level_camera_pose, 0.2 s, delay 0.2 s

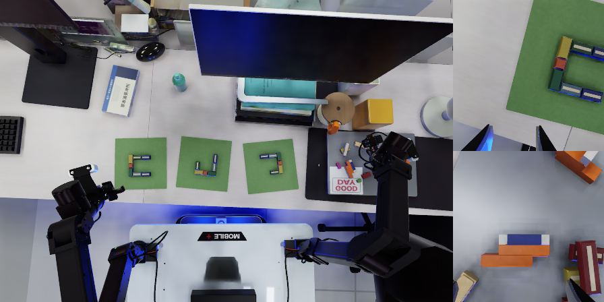R 564 890 63, 47 87 14, 32 -2 -95, 79. L -369 827 -37, -10 92 39, 96 -2 27, 32. Camera 958, 3 100 9, 100 -3 0
R641722266547587514532498405079 L408707241490592539596498527032

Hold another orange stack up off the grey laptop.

R644727266547587515531500405080
